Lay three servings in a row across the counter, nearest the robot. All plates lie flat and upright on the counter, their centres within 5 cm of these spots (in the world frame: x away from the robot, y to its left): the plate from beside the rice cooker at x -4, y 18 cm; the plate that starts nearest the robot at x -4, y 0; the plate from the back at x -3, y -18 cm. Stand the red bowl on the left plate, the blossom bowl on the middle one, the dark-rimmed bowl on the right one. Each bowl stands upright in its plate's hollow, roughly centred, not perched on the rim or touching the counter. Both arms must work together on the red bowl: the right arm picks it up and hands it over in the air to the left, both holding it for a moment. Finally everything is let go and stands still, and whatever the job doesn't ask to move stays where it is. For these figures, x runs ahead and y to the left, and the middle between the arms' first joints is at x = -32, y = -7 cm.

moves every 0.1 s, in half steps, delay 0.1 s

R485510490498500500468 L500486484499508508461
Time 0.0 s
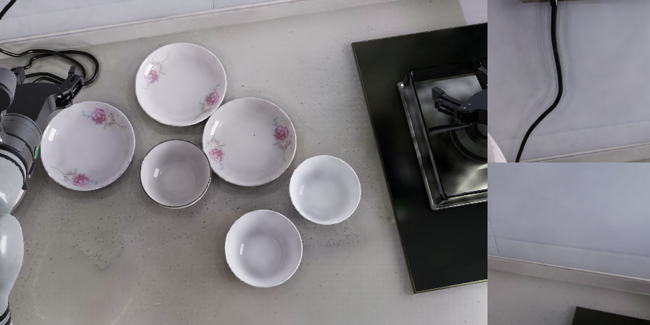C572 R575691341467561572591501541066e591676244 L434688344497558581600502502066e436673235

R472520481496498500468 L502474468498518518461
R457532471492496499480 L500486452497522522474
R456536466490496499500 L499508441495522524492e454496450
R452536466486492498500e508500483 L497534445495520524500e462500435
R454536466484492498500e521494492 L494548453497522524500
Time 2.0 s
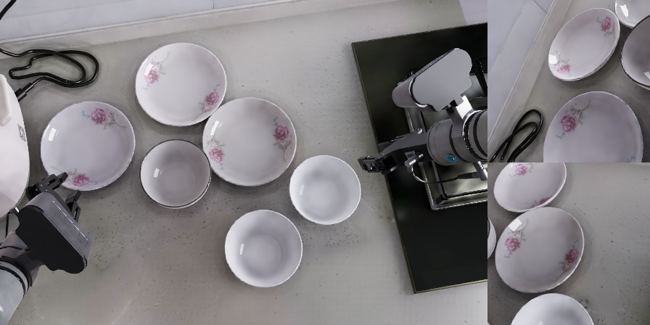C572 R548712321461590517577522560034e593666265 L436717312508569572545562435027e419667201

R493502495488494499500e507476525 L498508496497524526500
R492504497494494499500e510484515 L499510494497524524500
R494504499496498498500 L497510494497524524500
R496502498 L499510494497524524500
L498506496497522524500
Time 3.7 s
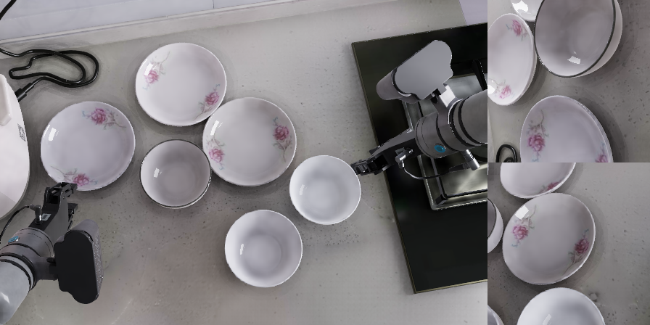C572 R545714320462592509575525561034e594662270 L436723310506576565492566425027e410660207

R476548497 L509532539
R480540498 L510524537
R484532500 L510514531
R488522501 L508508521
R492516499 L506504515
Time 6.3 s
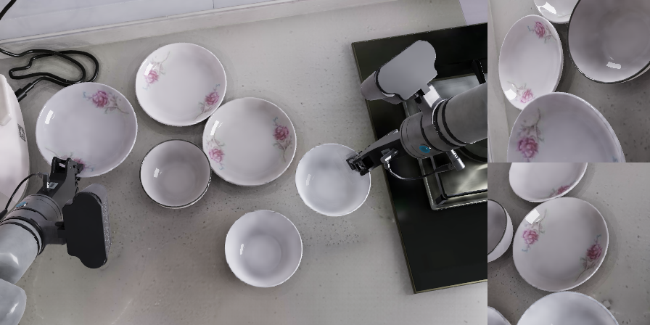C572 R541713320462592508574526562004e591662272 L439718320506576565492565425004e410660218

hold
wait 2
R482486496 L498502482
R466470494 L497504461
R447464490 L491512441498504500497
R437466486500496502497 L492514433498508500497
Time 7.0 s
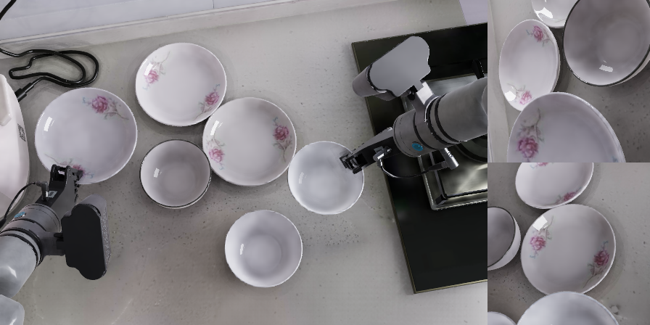C572 R537709319462592508575526561004e589661274 L439717315507575566492566425004e410660213

R431478484500494502497 L490514430498508500497
R431486484500494500497e474490519 L490514430498508500497
R431494484500494500497e474490517 L490514430498510500497
R433496488502494500497 L491514428498510500497
R431500486502494500497 L491512428498510500497
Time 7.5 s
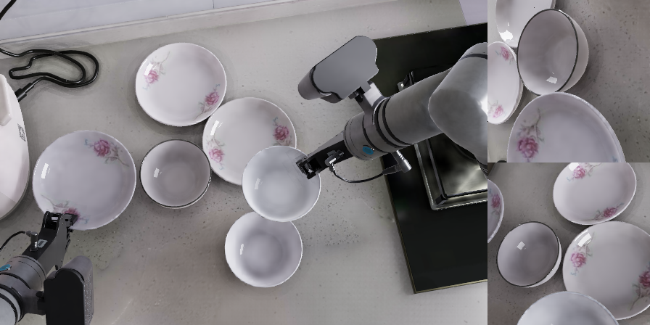C572 R520704315461592507573526563004e581659279 L437720299513575565484566427004e406652196

R429500483500494500497 L492512429498512500497
R429502485500494500497 L490512430498510500497
R429502485500492500497 L490512430498508500497
R429502483500492500497 L491512428498508500497
R429500483500494500497 L489512428498508500497
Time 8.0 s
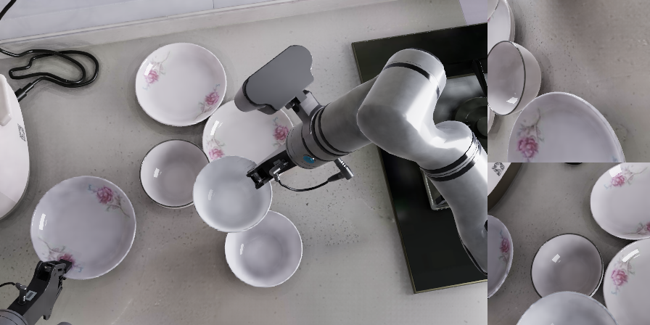C572 R503704312461592505570526567004e569657282 L437722282520575563476566429004e404638184

R429500483500494502497e464482512 L486520432
R429500483500492502497e466478512 L488526436498502500497
R431500486500492500497 L493534455e493478505
R429500483502492500497 L489536476
R430500481502492500497 L498526496
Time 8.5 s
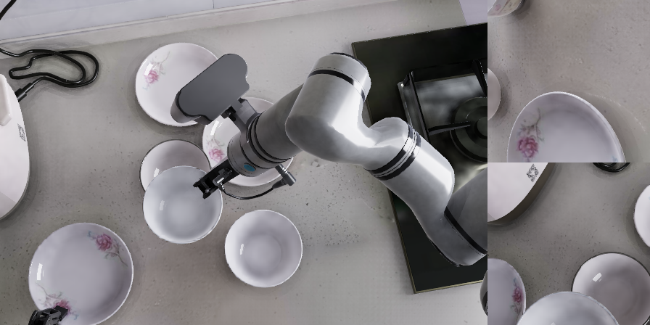C572 R485704309461592503566526571004e559652284 L435728267523576561474565429004e402626181

R431502484500494500497 L502518498
R431504484500494500497e457466505 L502508500
R430504481500492500497e457464505 L500506498
R445506489500492500497 L502500502500500500514
R457512491502494500497 L503496504500500500512
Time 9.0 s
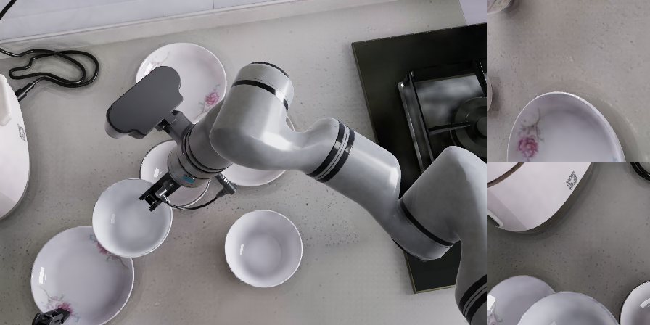C572 R468705305460592501562526574004e547646284 L434731267523575561474566429005e402628182

R475514489500494500497 L499488494500500500509
R485512492500494500497 L493486477
R492512497500496500497e501486506 L486474462
R492510497500494500497e503486508 L483462454
R498508504 L484454462496498500511
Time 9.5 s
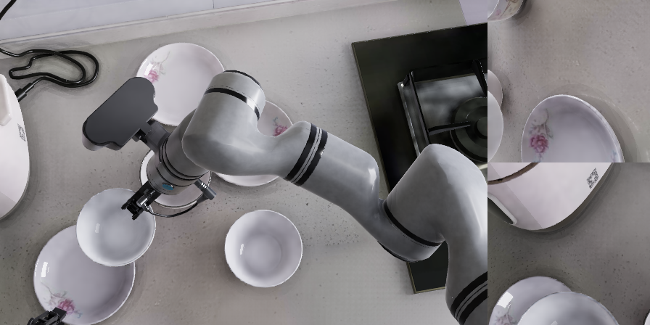C572 R463708303460592499558526577004e543643284 L434725264524574562474567430015e401621183

R498510504502498500497 L487448472496498502511
R498514498 L490450501498502504515
R500516498500498500497 L489458523496502503510
R500516498e503492504 L493464543493508505506
R500516498e505490507 L496470550491510505500
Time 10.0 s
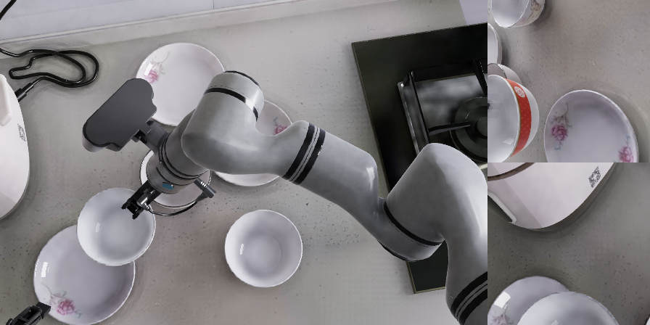C572 R463710303460592498556526579004e544643284 L432712265524576560472565429034e400604188

R502506504 L503470555491514509500
R502502504 L514468552489518511500
L525466547489518511500e503444593
L525466545491518511500
L520474535497518510500
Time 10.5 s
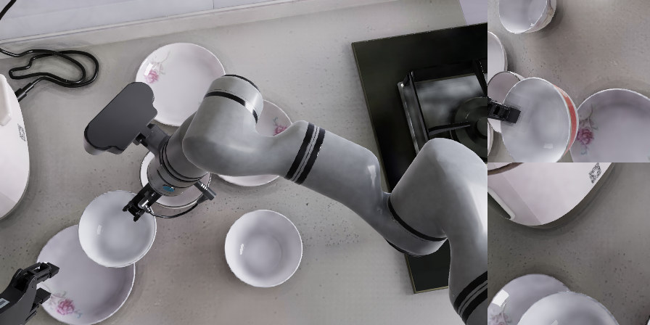C572 R463711303460592498556526579004e545642285 L436705277526583549460555427034e398594207

Re501486506 L519478528493514507500e501496522
Re501484508 L518484516487516508500e496510516
R498496504 L516494504488506503500
R498498502 L508498501487510507500
L506498503487518510500
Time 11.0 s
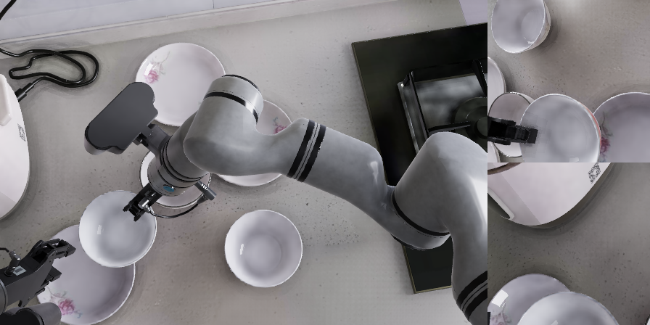C572 R463712303460592498556526578004e545641286 L441701282525589539446546429034e399591216

L511494507487518508500
L510496503485518508500
L509496505487518508500
Re499486506 L512496503487516508500
Re501486506 L512496503489514507500
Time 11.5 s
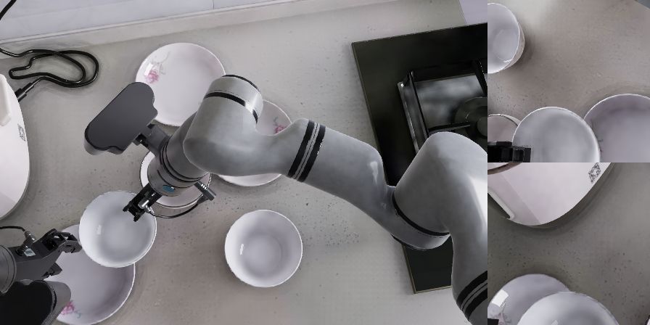C572 R463712303460592498556526578004e545640286 L443699283522595524432532435034e399594225

R500496504 L511496505491512505500
L509496505494508503500
L509496505496504502500
L506498501
hold
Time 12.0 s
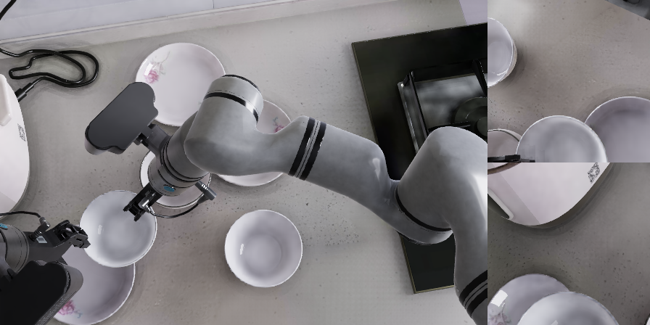C572 R463712303460592498556526578004e546639287 L445698284520596517426526439034e400596232

hold
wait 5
L502516502
L505532505
L509538507
L509536507
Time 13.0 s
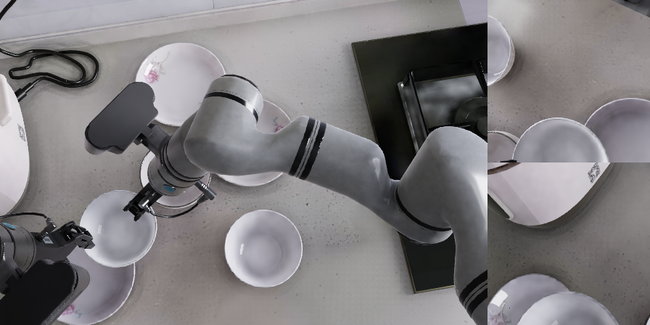C572 R463712303460592498556526578004e546639287 L446702285520597516426526438034e400598234

L507530505
L505520505
L504516502
L502516502
L502516502
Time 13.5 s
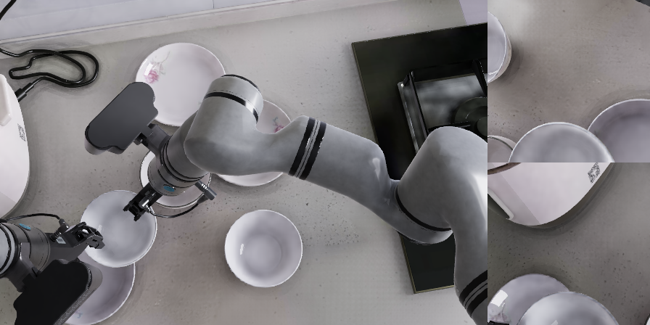C572 R463712303460592498556526578004e546639287 L448708286520597516426526438034e400603237

L502514502
L502514502
L502514502
L500510500500500500466
L500506500500500500466
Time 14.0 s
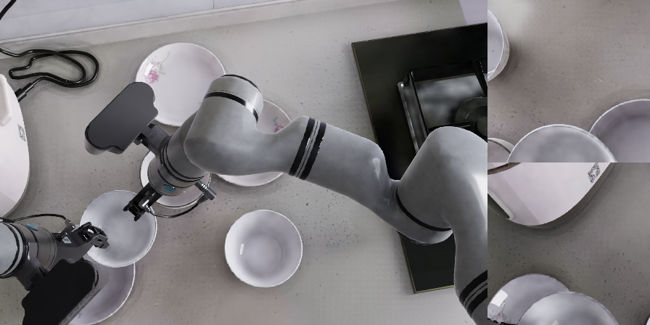C572 R463712303460592498556526578004e546639287 L449711287520597516426526438028e400605239

L498504500500500500480
hold
L496502500
L496502500
L496502500
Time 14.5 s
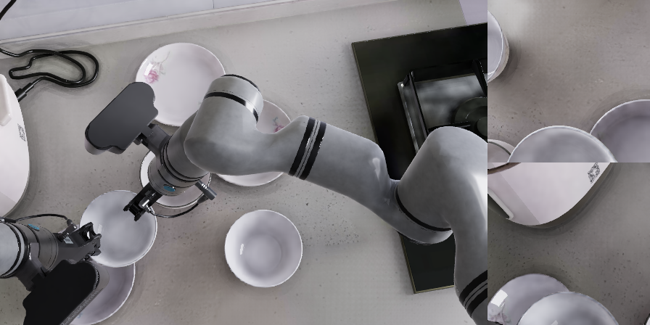C572 R463712303460592499556526579004e546639287 L449712287521596516425526439003e400606239

L496502500
L496502500
L496502500
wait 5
R498498500500498500523
R498498500500498500523
R504480502500500500516
R509464509 L508496503
R517446512 L508496503
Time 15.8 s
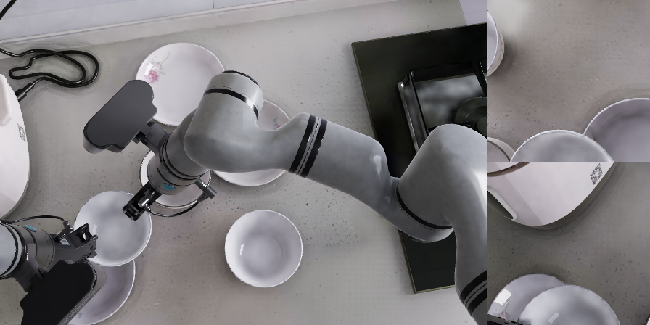C572 R463709303460592498556526579025e546638287 L447712286520597516426525438002e400606239

R523436507 L506496503
R517456506 L504498502
R533482508506494497500 L485502488
R556494507513486493500 L469508476
R569514514517484494500 L450514464
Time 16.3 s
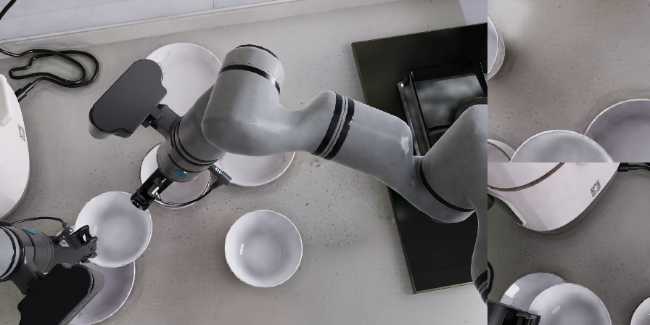C572 R469698304461592499553523582025e551633290 L446712285521596516425526439002e399605237

R566528520519482494500 L446516459
R566534520519482492500 L447522457
R564532518521480492500 L448528460
R564534518523478493500 L461536469
R564534518523478493500 L474542479
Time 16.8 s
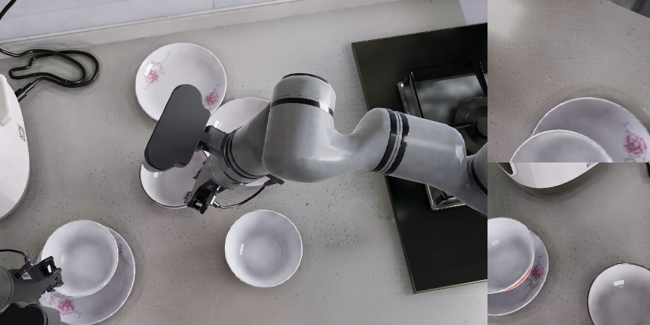C572 R485705307465593509536505593025e565637292 L434718276521596516425526439002e396605227

R564532518523478493500 L493532491
R564532518523478493500 L498524496
R564532518525476493500 L502514500
R564532518525476493500 L500508496
R564532518525476493500 L499504494500500502525
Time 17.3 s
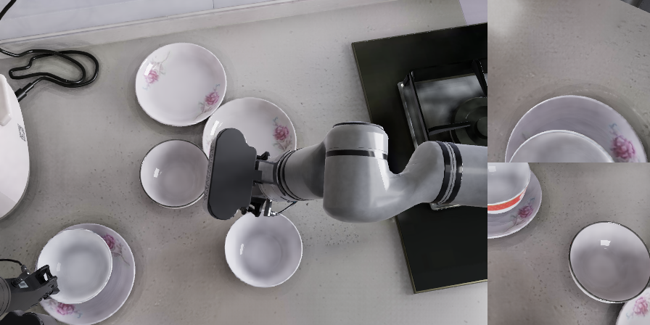C572 R500713310467592522513482597025e580641290 L432724275520596517426527439002e395608226

R564530518525474493500e564522471 L499502494498500502525
R553524514525476491500e554520472 L497488494498500500518
R543522509525478491500 L493476495e498486482
R525512507525474493500 L489460491e501474474
R519508506523476493500 L486452482
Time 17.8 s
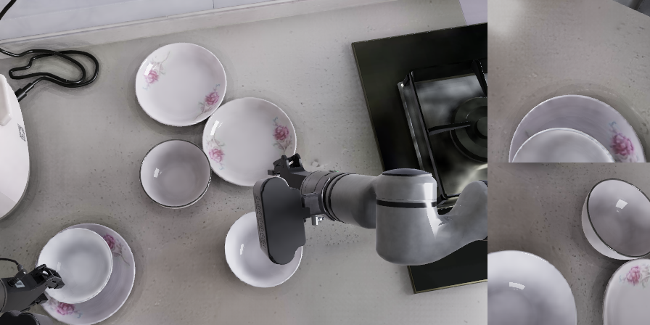C572 R513719313467588535488459591025e593645284 L432720274521596517426527439026e395606224

R511506505523476495500 L507460495500500502509
R511506505523476493500 L528474503500502502509
R513506506523478493500 L551486514500508500505
R512506503523478495500 L558496519500510500500
R514506504521480494500 L568500518500514498500
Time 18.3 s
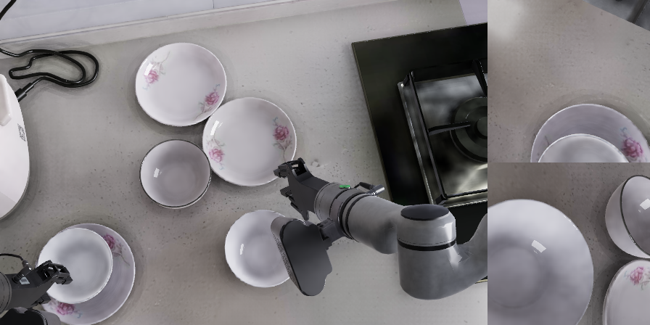C572 R516720314463581545466443575025e599646280 L438713275520597516425526439034e397602225

R514506504519480494500 L568500518500516498500
R512504503517482494500 L568502518500518498500
R514506504515484494500 L569502516500520498500e512538550
R508504503508490497500e517516476 L567502516500520500500e516538550
R506502503e511520477 L566502520500520498500
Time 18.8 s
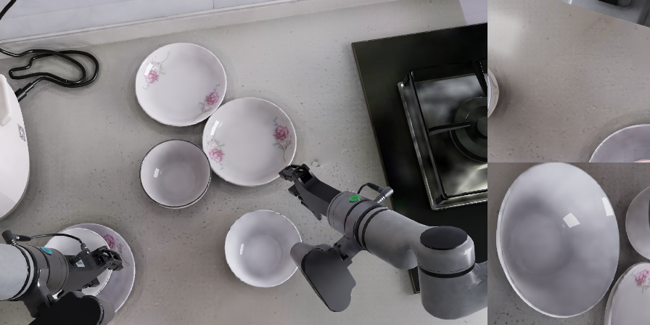C572 R518721315458576550451435558025e604647277 L455713280524596514417527451034e399609238

L568500520500522498500
R500504496 L568500520500522498500
L570500519500524496500
L567502516500524498500
L565502514500524498500
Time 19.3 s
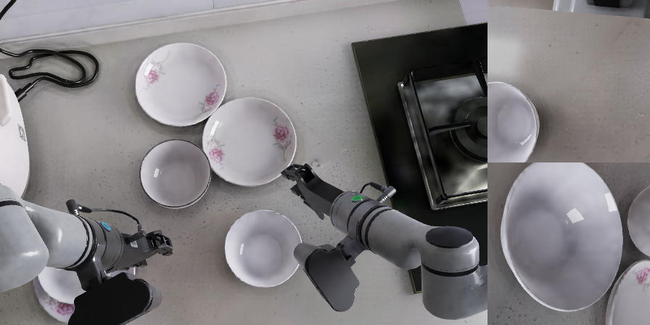C572 R519721315458576550452435558025e606649274 L472712286528595510410530468034e406615251

Re502516486 L561502513498522498500
Re502518484 L541502507498514500500
L534502506500514498500
L530502506500518498500e520522519
L522502505500512500500
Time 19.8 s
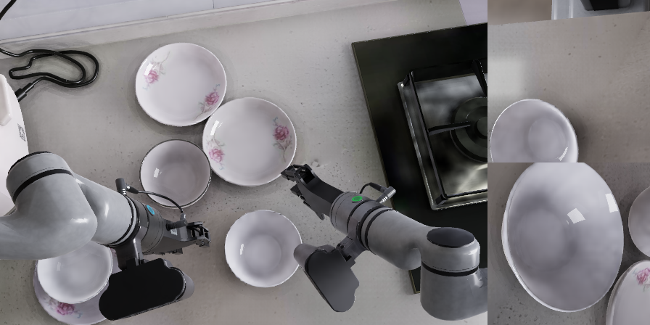C572 R519721315458576550451435558025e606651272 L484712289531595505407532484034e414619260

L514502500498514500500
L510502501500518498500
Re501514488 L512500501500516498500
Re502516486 L512500499500516498500
L514500502500516498500
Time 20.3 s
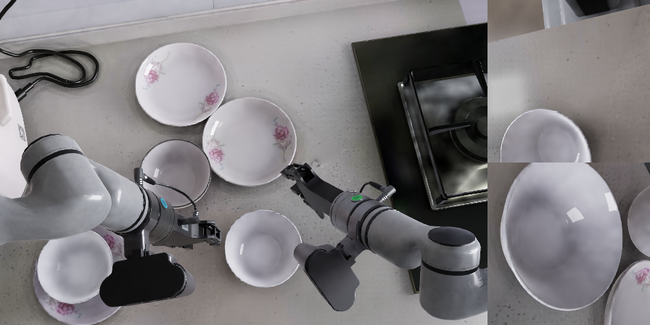C572 R519721315458576551451434558025e606652271 L488713290533594501406533498034e417622262

L512500501498514500500
L512500501498510500500
L514500502500510498500
L512500501500506500500
Re499512488 L512500503500504500500
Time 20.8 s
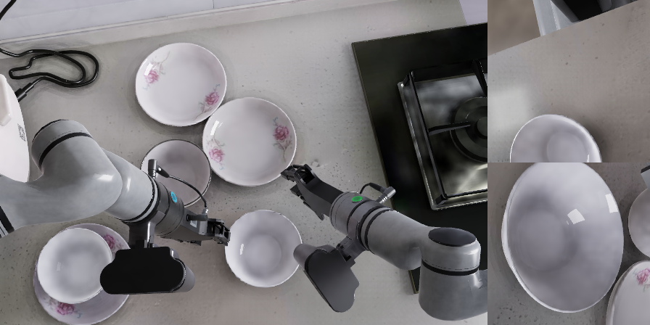C572 R519721315458576550451435558025e606653270 L491713291534594497406534508034e420623264

Re499512488 L508500501
hold
hold
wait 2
R493512509 L506516497
R486526516 L512530497
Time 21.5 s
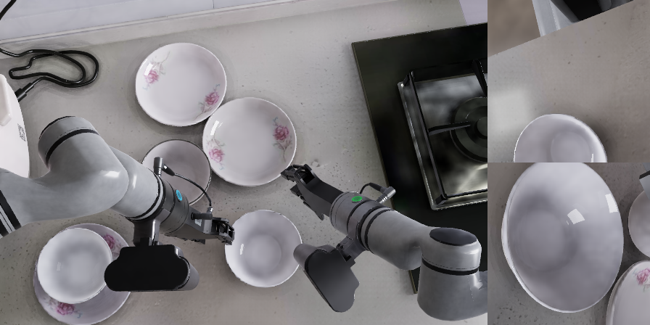C572 R519722315459576550452435558025e606655269 L492713291534594497407534509034e421624265

R475532523 L515546496
R471534527e470526500 L517552494
R471524525e472522501 L513544492
R474514517 L511534495
R480506514 L506524499
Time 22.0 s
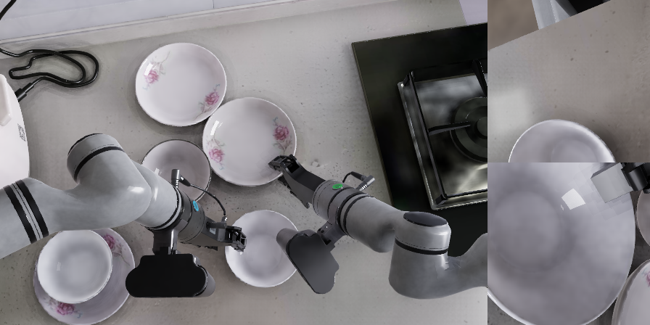C572 R514730322459576550451435558025e600659269 L496723290534594497407534510034e424629266

R487504510 L504518497
R491504505502500502474 L500512498498500500466
R494502503502500502474 L496508498498498502466
R500496500500500500487 L496500498500498502480
R500488498 L496496498
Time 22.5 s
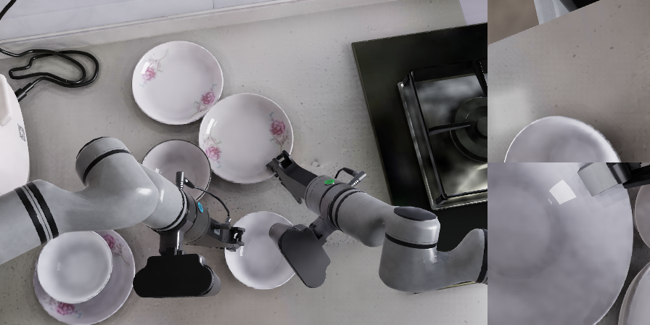C572 R512731323459576551452435558004e598660270 L497725290534594497406534508002e426631267

R510470501 L496476500
R520454504 L498458500
R519448506e522480505 L502450504
R511448505e513482506 L498452504e492482499
R504462500 L500462504e494490497
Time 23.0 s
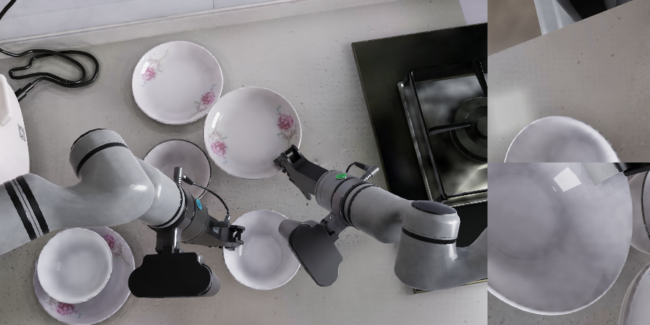C572 R515722323458576550452435558004e601656271 L497717290534594496406534509002e425627267

R502474504 L498476502
R502486504 L498490500
R500492504 L500496502
R500494502
R498494504
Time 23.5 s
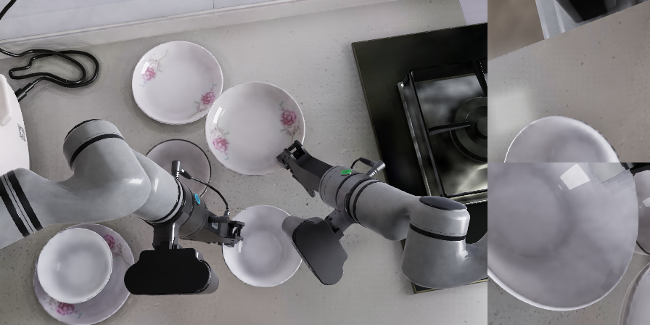C572 R515718323459576550452435558004e602654272 L497713290533594497406534509002e424625267

R498496504
R500496504
R500496504
R498496504
R498496504
R500496504
R500496504
R498496502
R500496502
R500496504
R494482485502494500497 L482488496
R490466469502486500497 L464476494
R494468451500478500497 L447470492
R505478444502474500497 L439468491
R515496439502470500497 L435466490
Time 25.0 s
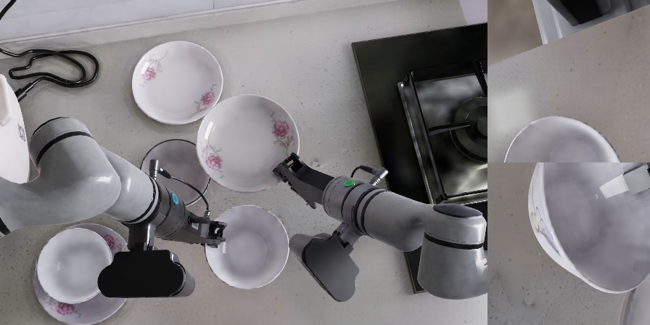C572 R514713314452576545445434552004e606650272 L490708289534594497407534510002e418622263

R522510438500468500497 L434466492
R519516440500466500497 L437466490
R514520437500464500497 L437466488
R495522443500464500497 L445470489e472490466
R478522449500464500497 L453476492e477496471
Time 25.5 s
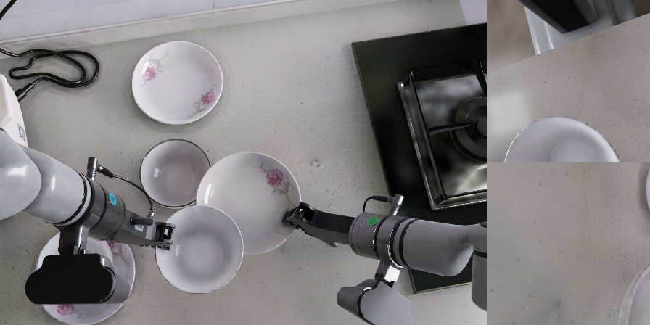C572 R516717297441576527431435531004e616641269 L474698287534594497407534510002e408615254

R457516457500466502497 L471488492
R448518464500468502497e461500542 L482494496
R442524467502472502497e453518537 L488494499
R440530467500478502497 L486494498
R456536479500484502497 L486494496
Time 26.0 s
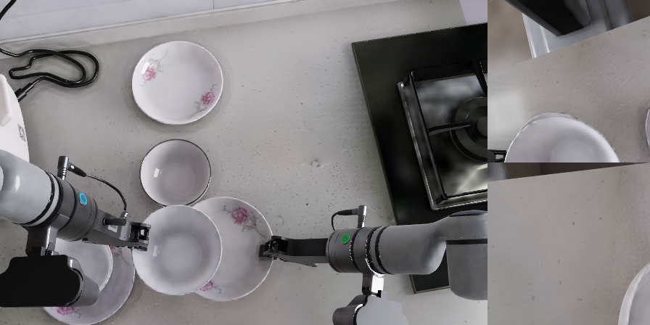C572 R506725287436576510425435511004e609639276 L469695286534594497406534509002e405614250

R471538490500492502497 L488494497
R486530496e489530493 L488496497
R491516495e497524490 L488496497
R496508498 L486494496
R496502500 L488494499
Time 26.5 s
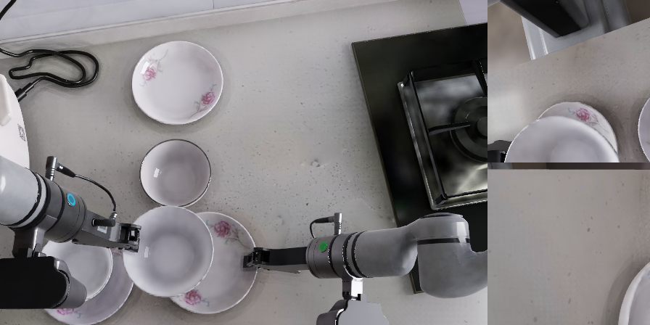C572 R502732285435576507424435506004e604645278 L466693285534594497406534509002e404613248

R494496497500500502514 L492498499
R492494497500500502512 L496500500
R504486498500500502509
R516480498
R532470500
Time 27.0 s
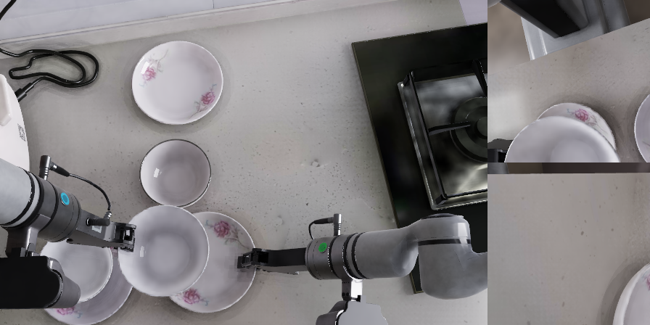C572 R502730284434575506425434506015e605644277 L465693285534594497406534509002e404613247

R536464500
R530472504
R520474504500502498511
R512472503500502500511
R510474503500500500507e513484495
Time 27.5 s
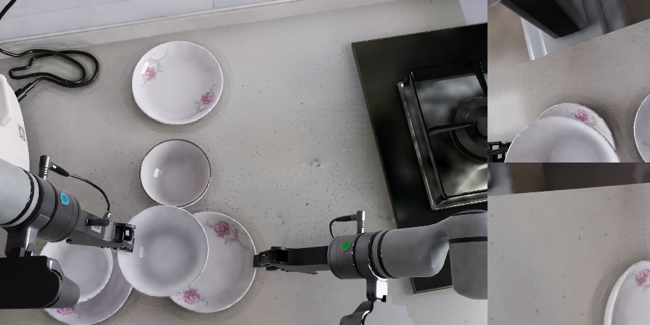C572 R508723283434575506425434507022e610637277 L465693285534594497406534509002e404613247

R508480503
R508486501
R506488501
R504488502
R504488502
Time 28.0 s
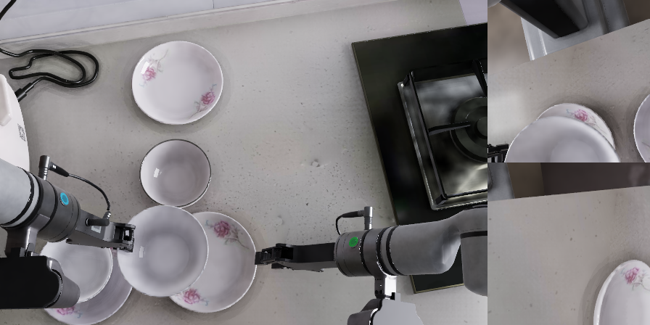C572 R509718283434575506425434507026e612634276 L465693285534594497406534509002e404613247

R504486502
R504488502
R502494502
hold
hold
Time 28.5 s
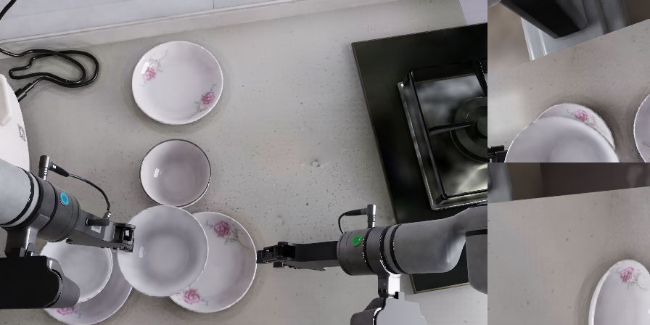C572 R509716284434575506425434507026e612631277 L465693285534594497406534509002e404613248

hold
R493500521 L508520501
R487502543500502500500 L518538504
R481504558502508500500 L526554501
R476504562502510500500 L532560504
R472506561500510500500 L532564502
R472504563500512500500 L534564504
